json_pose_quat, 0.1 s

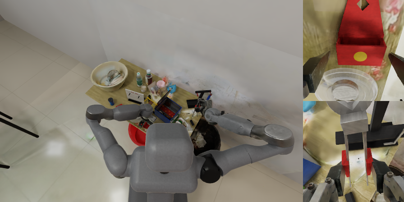R 508 -315 162, 61 6 -79, 10 -99 0, 37. L 415 137 22, 7 10 -99, -84 54 0, 84. Camera -101 48 1292, 51 2 -86, 2 -100 -1
{"right": {"position": [0.508, -0.315, 0.162], "rotation": [0.015, -0.945, -0.048, -0.322], "gripper": 0.037}, "left": {"position": [0.415, 0.137, 0.022], "rotation": [0.055, -0.478, 0.876, 0.028], "gripper": 0.084}}

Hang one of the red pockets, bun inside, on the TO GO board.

{"right": {"rotation": [0.015, -0.945, -0.048, -0.323], "gripper": 0.034}, "left": {"position": [0.415, 0.139, 0.016], "rotation": [0.054, -0.478, 0.876, 0.030]}}
